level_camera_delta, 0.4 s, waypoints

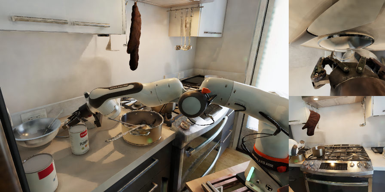R -426 445 811, -84 53 -14, 16 0 -99, 86. Camera 481, 0 33 95, 100 -1 0

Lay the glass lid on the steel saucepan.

R498505506500502502459
